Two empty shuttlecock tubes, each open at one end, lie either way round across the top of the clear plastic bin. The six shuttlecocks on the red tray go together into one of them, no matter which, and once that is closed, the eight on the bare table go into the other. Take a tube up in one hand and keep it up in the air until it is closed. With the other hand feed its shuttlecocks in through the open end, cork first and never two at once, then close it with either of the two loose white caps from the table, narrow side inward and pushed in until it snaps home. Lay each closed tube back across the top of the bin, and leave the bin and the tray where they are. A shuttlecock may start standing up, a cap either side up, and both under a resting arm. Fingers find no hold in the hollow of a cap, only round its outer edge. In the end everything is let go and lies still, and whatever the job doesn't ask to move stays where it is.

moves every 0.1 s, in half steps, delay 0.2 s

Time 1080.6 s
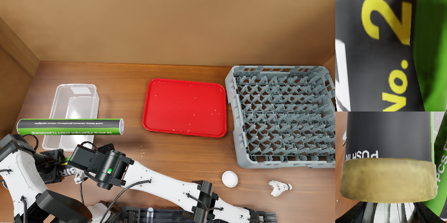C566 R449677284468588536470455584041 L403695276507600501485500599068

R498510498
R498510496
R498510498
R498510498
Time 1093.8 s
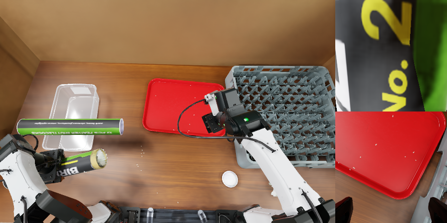C566 R551674321500588547591481536074 L403695276507600501485500599068

R567500485502534504500
R571502482502538504500
R561500487502534504500
R563502481502536504500
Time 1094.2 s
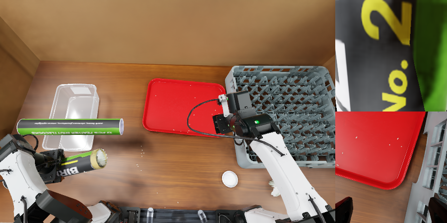C566 R563676318507589545597484516074 L403695276507600501485500599068

R569504474502538504500
R559504479502532504500
R561502475502534504500
R567506471502538504500
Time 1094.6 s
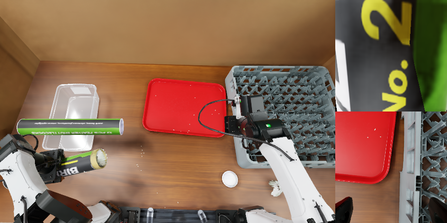C566 R572677315513589543599486500074 L403695276507600501485500599068

R555506475502532502500
R557506471502534502500
R560508465502538502500
R550506469502532502500
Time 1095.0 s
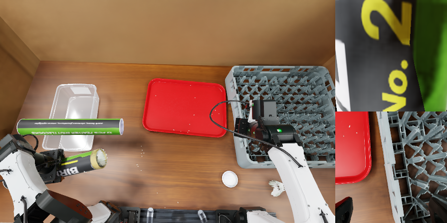C566 R582679311519590540597488481074 L403695276507600501485500599068

R552504465504536502500
R558508459502540502500
R546506468502532502500
R546508464502534502500
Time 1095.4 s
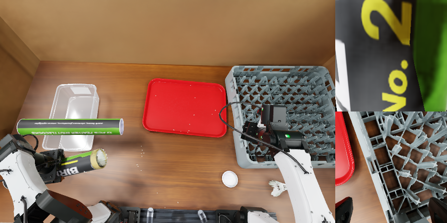C566 R592681304525590535591490461074 L403695276507600501485500599068

R552510455504540502500
R561514443504548502500
R561514439504550500500
R557514435504552500500
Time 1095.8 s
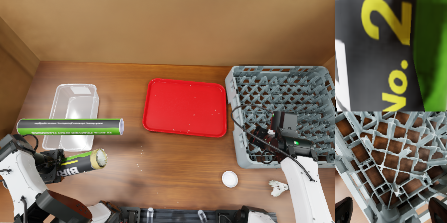C566 R599682298529591531583492445074 L403695276507600501485500599068

R555516433504552502500
R551516433504552502500
R547518432504552500500
R540518430504552500500
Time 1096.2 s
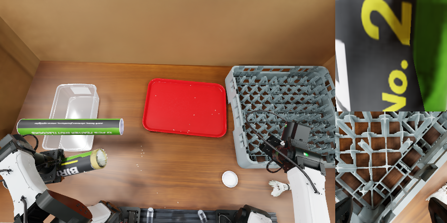C566 R608685288536591523565494424074 L403695276507600501485500599068

R538518428504552500500
R534518428504552498500
R530520426504552498500
R526520427504552498500
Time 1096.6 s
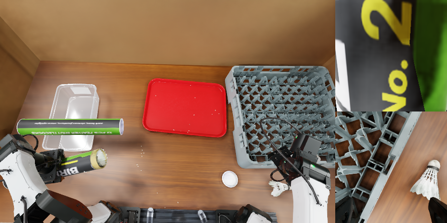C566 R614689276540591514541496409074 L403695276507600501485500599068

R522518431502548498500
R515512451502536498500
R510522469500522498500
R507530482500514498500
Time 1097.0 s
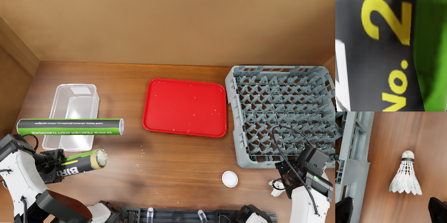C566 R618692265542591505516498401074 L403695276507600501485500599068

R507532486500510498500
R509526489500508496500
R510520491500506496500
R508516494500506496500
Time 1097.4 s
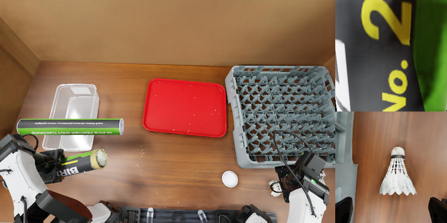C566 R618697262541591502508498400074 L403695276507600501485500599068

R508516494500506496500
R508516494500506496500
R508516494500504496500
R508510494
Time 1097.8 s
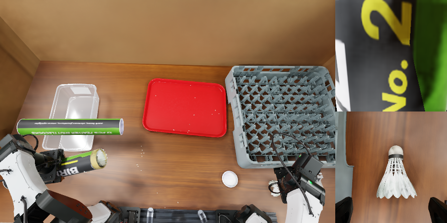C566 R619701261542591501505499400074 L403695276507600501485500599068

R508504496
R508500498
R508498500
R508498500
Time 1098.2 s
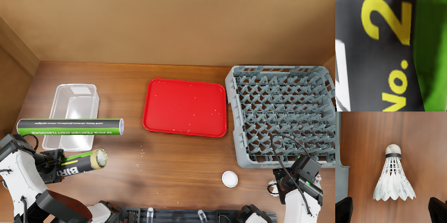C566 R619702260542591501504499400074 L403695276507600501485500599068

R508498500
R506498500
hold
hold
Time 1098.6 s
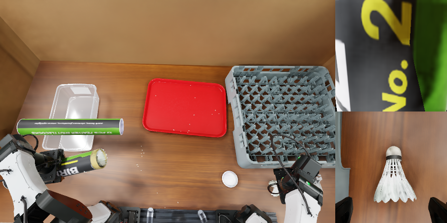C566 R619702261542591501503499400074 L403695276507600501485500599068

hold
hold
hold
R500530500
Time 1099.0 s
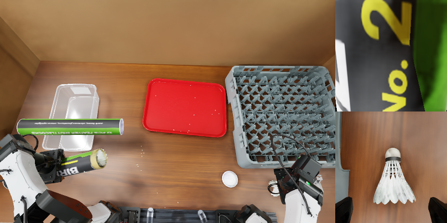C566 R620702260543590500503499400074 L403695276507600501485500599068

R502554498
R496568492494500504500
R493548490494500506500
R494536492496500504500
R498532498
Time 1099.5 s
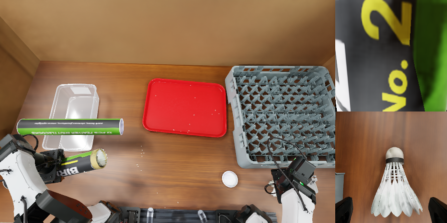C566 R620710260544590500503499400074 L403695276507600501485500599068

R496536496
R496534494496500504500
R496528494
R496524496
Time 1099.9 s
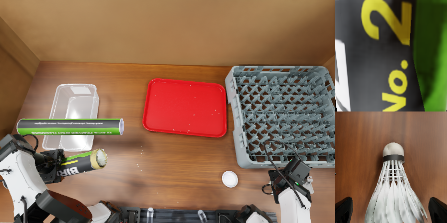C566 R620715260544590501503500400074 L403695276507600501485500599068

R496522496
R496522496
R496522496
R496516496
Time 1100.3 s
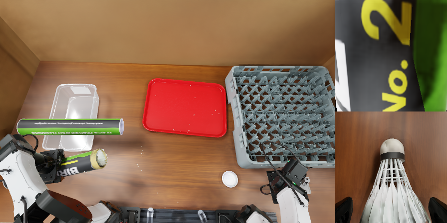C566 R620718260544590501503500400074 L403695276507600501485500599068

R496510496
R498506498
R498504498
R498504498
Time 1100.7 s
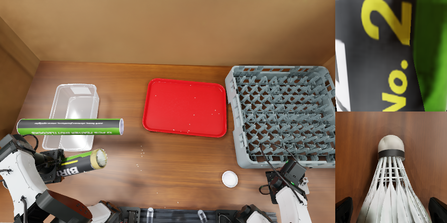C566 R620720260544590500502499400074 L403695276507600501485500599068

hold
hold
hold
R498500500500498500463
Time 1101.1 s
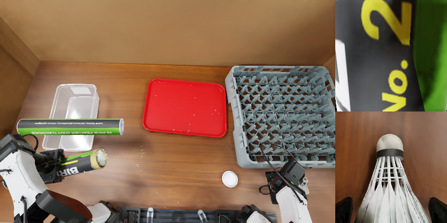C566 R620720260543590500503498400074 L403695276507600501485500599068

R498500502500498500463
R498498502500500500483
hold
R500498504
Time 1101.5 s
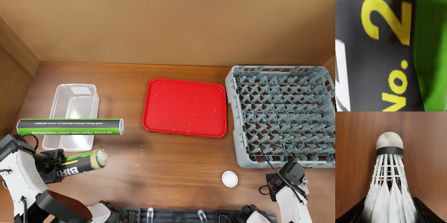C566 R620720259543590499503498400041 L403695276507600501485500599068

R500496504
R511452515506500496507
R521408527514500491500
R517378523512500491500
R509368514506498496500
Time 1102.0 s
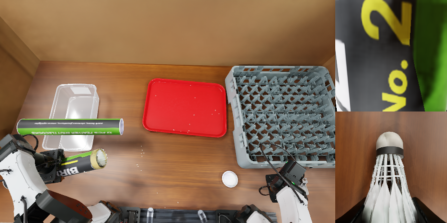C566 R619719258541591497503496400041 L403695276507600501485500599068

R504412506
R511448513508498494500
R511474513506498496500
R509480510
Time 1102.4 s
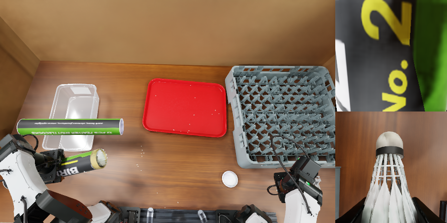C566 R619703258541591498503496400041 L403695276507600501485500599068

R509478512506500496500
R509478512506500496500
R509482510506500496500
R504490506
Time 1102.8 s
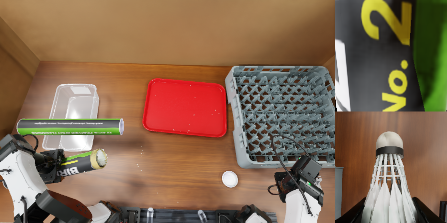C566 R619702259542591499503497400041 L403695276507600501485500599068

R502494502
hold
hold
hold
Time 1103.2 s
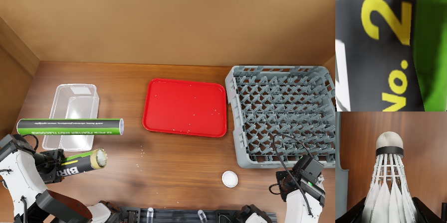C566 R620701260543590500503498400041 L403695276507600501485500599068

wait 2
R493484514496484502500
R486468531494468502500
R480456543494454500500
R472456547494446502500
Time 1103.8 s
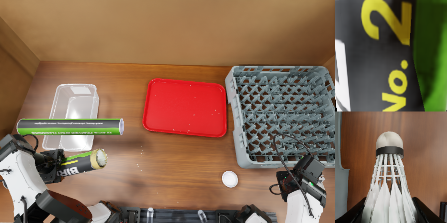C566 R619699260542591500506498400041 L403695276507600501485500599068

R478472533496460502500
R487488521498476500500
R491500511498488500500
R492502506498492502500
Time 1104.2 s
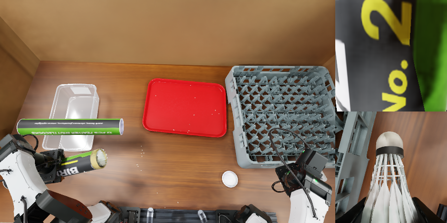C566 R617692266541591508527496404041 L403695276507600501485500599068

R492502504
R494502504
R496502504
R496502504
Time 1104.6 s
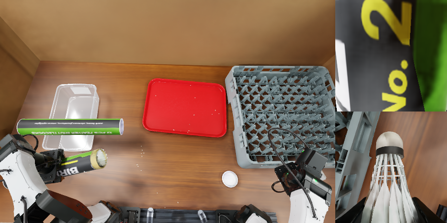C566 R616692266541591508530495405041 L403695276507600501485500599068

hold
hold
hold
R489484511498486500500
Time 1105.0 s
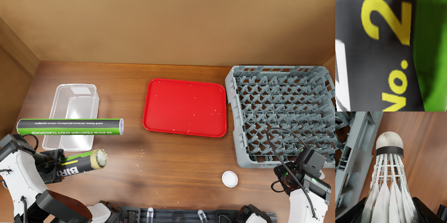C566 R616692267540591509532495405041 L403695276507600501485500599068

R477468521496470500500
R470456532496456498500
R466454534496450496500
R462456532496448496500
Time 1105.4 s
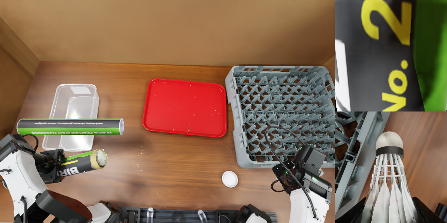C566 R612688269539591512543494410041 L403695276507600501485500599068

R462456534496448496500
R462458538498448496500
R460462540496448498500
R458468542494448498500
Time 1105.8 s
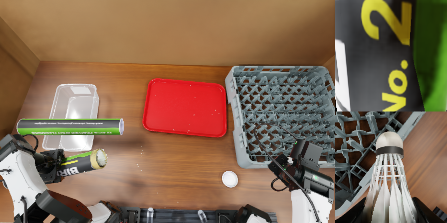C566 R607682274536591519563491423041 L403695276507600501485500599068

R456472544494446498500
R454476546494446498500
R454476548494448496500
R453480553494448496500
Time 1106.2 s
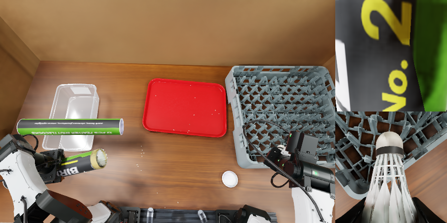C566 R600675281530591528582490444041 L403695276507600501485500599068

R453482555494448496500
R449486553494448496500
R443486553494446496500
R437488551494446496500
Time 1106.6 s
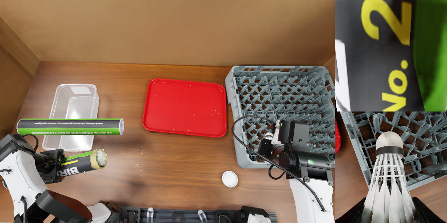C566 R591671291523591534595486472041 L403695276507600501485500599068

R433490552496446496500
R428492548496448496500
R424492546496448496500
R450496531498464496500
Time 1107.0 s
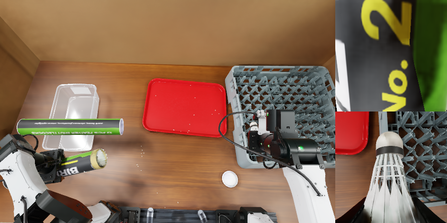C566 R582668298516591537599484498041 L403695276507600501485500599068

R447498527498464496500
R437496529500460496500
R447498527500468498500
R443500525500466498500
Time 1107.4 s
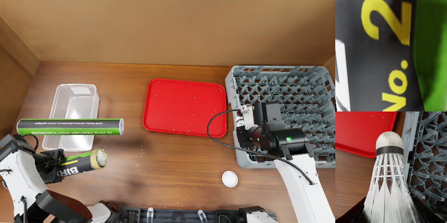C566 R572667303509592539596482520041 L403695276507600501485500599068

R433498525500462498500
R441498523500468498500
R437500521500466498500
R429498522500462498500
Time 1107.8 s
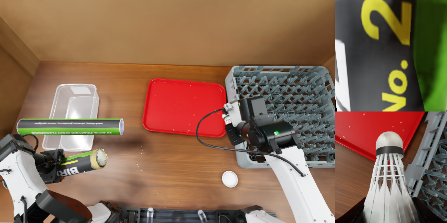C566 R561666307502592540589480540041 L403695276507600501485500599068

R439500519500468498500
R435502515500466498500
R427502514502462496500
R435500511502466498500
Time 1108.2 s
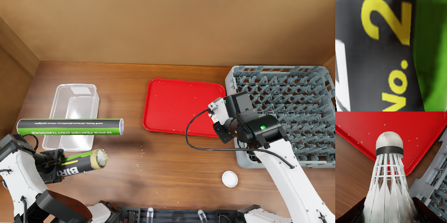C566 R552666309497592540582479554041 L403695276507600501485500599068

R430504508500466498500
R424504508500464498500
R430504506500466498500
R430506502500464498500
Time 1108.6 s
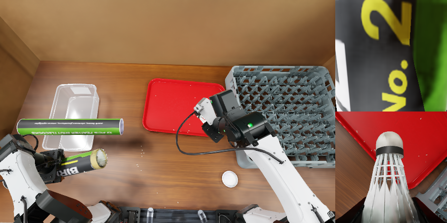C566 R539665310491591540568477569041 L403695276507600501485500599068

R424504498502462498500
R428506498502466498500
R426508494502466498500
R421508492502464498500
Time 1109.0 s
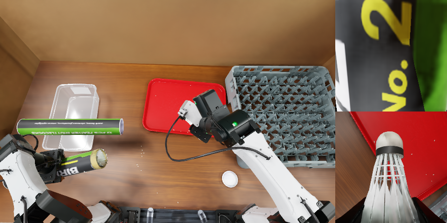C566 R529665310486591538555475580041 L403695276507600501485500599068

R427506492502466498500
R425508488502464498500
R421510484502464498500
R425510484500466498500
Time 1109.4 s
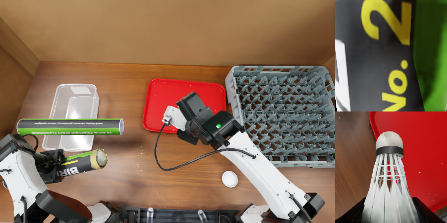C566 R518665308480591536539473588041 L403695276507600501485500599068

R425512480500466498500
R423512476502464498500
R427512474502466498500
R424514470502464500500
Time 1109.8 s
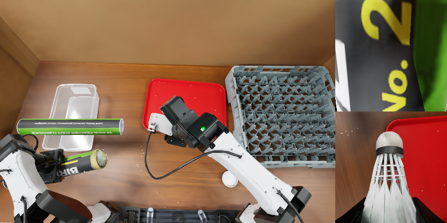C566 R504666304474591533520471594041 L403695276507600501485500599068

R424514468502464500500
R428514468502466498500
R426516462502464498500
R426516460502464498500
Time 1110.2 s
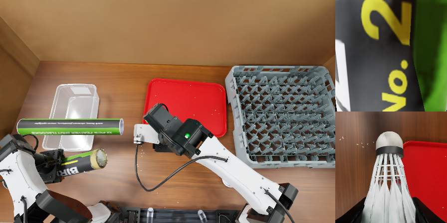C566 R494666299470590530504470595041 L403695276507600501485500599068

R428516460502464498500
R426520462500470500500
R422524464500474500500
R418528464500478500500
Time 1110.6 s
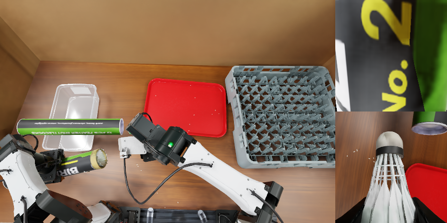C566 R483667292465590526486468594041 L403695276507600501485500599068

R441524475500484498500
R441526485498492498500
R434528493
R425536490
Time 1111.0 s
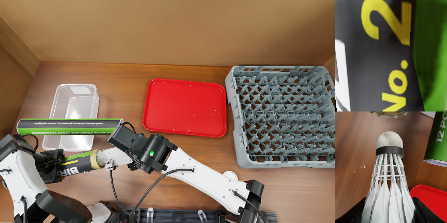C566 R471670287462590523476467591041 L403695276507600501485500599068

R443540489
R454536492498504496500
R460526498498506498500
R462524500498506498500
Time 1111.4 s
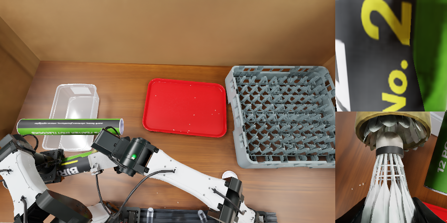C566 R460673284461590521472467590041 L403695276507600501485500599068

R468528498498506496500
R474530497498506496500
R478528499498506496500
R482524499498506496500
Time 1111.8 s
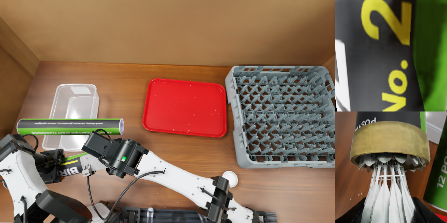C566 R454674284461590521473467590041 L403695276507600501485500599068

R482524501
R482524499
R482526499
R486524501
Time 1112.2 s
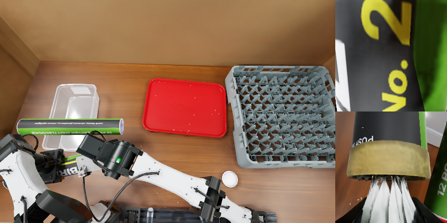C566 R450675283461590522473467590039 L403695276507600501485500599068

R492522500
R496520502
R498520502
R498520502
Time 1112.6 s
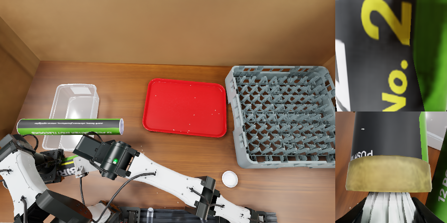C566 R449676283461590522474467590039 L403695276507600501485500599068

R500522502
R500520500
R502514500
R502512500
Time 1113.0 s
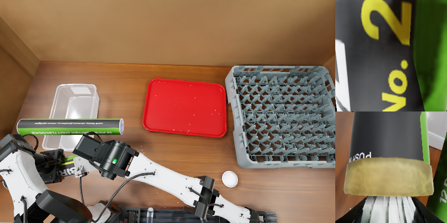C566 R449677283462590522474467591039 L403695276507600501485500599068

R502512500
R502512500
R500510500
R500508500
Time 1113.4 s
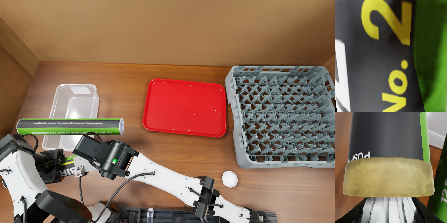C566 R449677283462590522475467591039 L403695276507600501485500599068

R500506500
R500504500
R500504498
R500504500
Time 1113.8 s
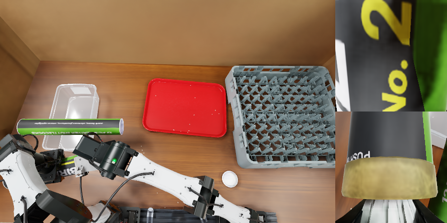C566 R449678283463590522475468591039 L403695276507600501485500599068

hold
R500504498
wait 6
R502502500500498500540
R502502500500498500540
R502492500500500502523
R498478502502500506505
